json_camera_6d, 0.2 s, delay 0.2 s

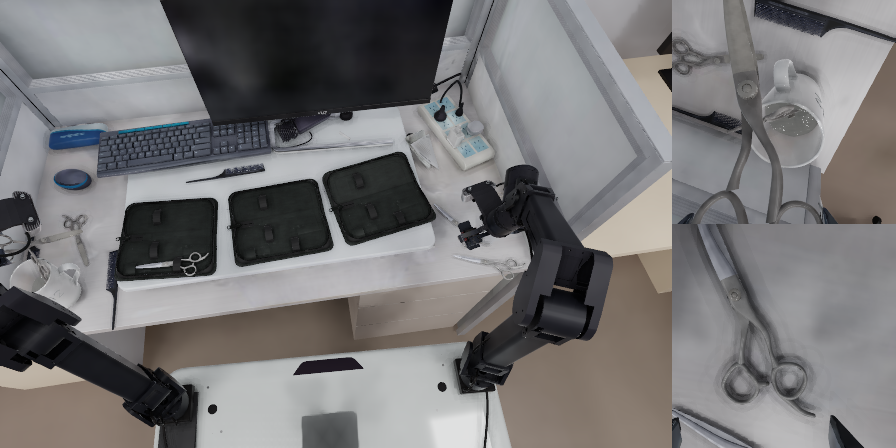R 337 23 950, -7 25 96, 94 -31 15, 70. L -597 43 723, -12 33 94, 47 85 -24, 57. Camera 917, -1 -46 -89
{"right": {"position": [0.337, 0.023, 0.950], "rotation": [-0.339, -0.916, 0.215, 0.938, -0.311, 0.154], "gripper": 0.070}, "left": {"position": [-0.597, 0.043, 0.723], "rotation": [0.872, -0.414, 0.261, 0.474, 0.848, -0.239], "gripper": 0.057}}

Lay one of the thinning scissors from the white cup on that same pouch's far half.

{"right": {"position": [0.337, 0.023, 0.950], "rotation": [-0.339, -0.916, 0.215, 0.938, -0.311, 0.153], "gripper": 0.070}, "left": {"position": [-0.556, 0.011, 0.762], "rotation": [0.952, -0.307, 0.012, 0.299, 0.915, -0.271], "gripper": 0.016}}
